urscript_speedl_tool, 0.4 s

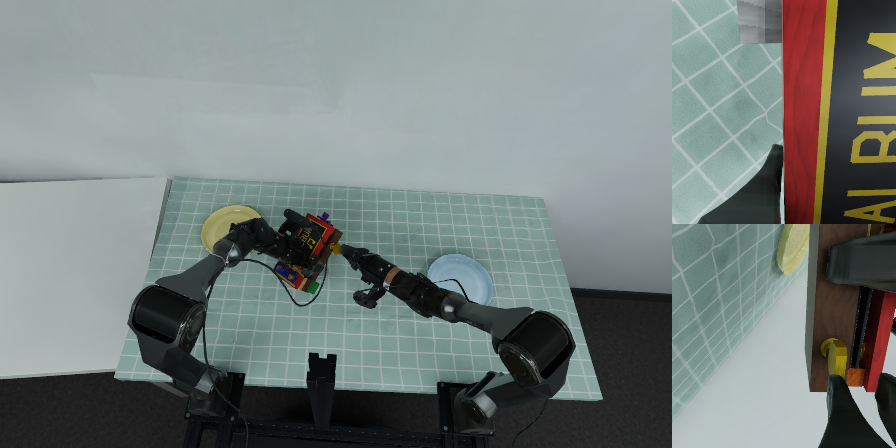R 50 832 438, -71 30 64, -50 -85 -15, 21. L -48 891 449, 50 85 17, 70 -27 -66, 87. Camera 1025, 2 85 53, 100 -3 0

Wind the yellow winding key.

speedl(in_tool([0.007, -0.011, -0.001, -0.01, 0.01, 0.00]), a=5) # right
rq_move(187) # right
speedl(in_tool([0.000, 0.000, 0.000, 0.00, 0.00, 0.00]), a=5) # left
rq_move(66) # left
